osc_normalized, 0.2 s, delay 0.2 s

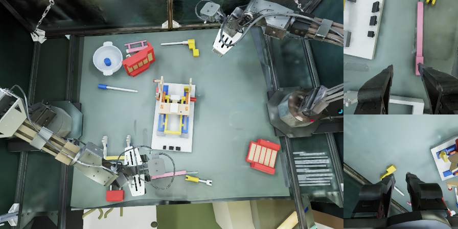R 210 -165 175, 14 20 -97, -80 60 1, 16. L -183 106 66, 9 -40 -91, -99 -14 -3, 39. Camera -204 20 861, 26 -1 -97, -6 -100 -1

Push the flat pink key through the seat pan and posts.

[-0.001, -0.002, -0.002, 0.000, 0.000, 0.000, 0.49, -0.034, 0.028, -0.015, -0.012, 0.003, -0.020, -0.27]
